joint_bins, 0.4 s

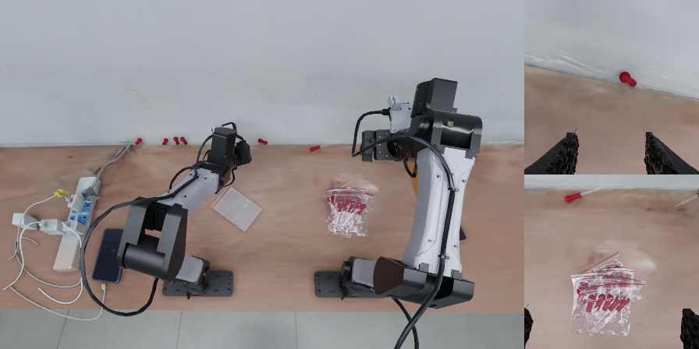R joints -13 77 98 -85 -7 -11, 274 -259 302, 46 2 -89, 1 -100 -2, 94. L joints -15 85 46 1 2 -29, 399 105 118, 74 -24 -63, 3 -92 39, 45. Camera -105 28 859, 48 1 -88, 1 -100 -1

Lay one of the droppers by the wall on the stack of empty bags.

128 128 128 128 128 128 255 118 167 125 185 121 117 106
